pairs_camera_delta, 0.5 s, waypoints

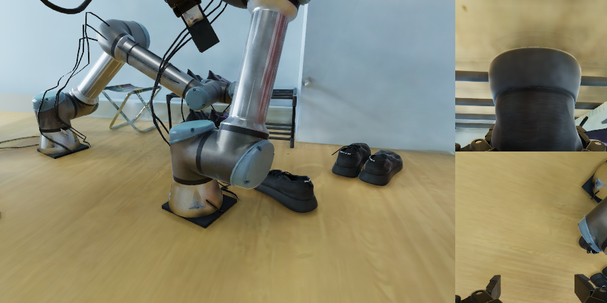R -20 -123 318, 50 79 36, -7 -38 92, 87. L 93 -132 1233, 16 26 95, -98 -7 19, 87. Camera 426, -1 -93 -38

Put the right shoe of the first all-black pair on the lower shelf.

R: position x=+0 y=+0 z=+0 rotation rx=-0.1 ry=+0.0 rz=+0.0 grip=+1 | L: position x=-7 y=-26 z=-47 rotation rx=-0.6 ry=+0.6 rz=-1.2 grip=+1
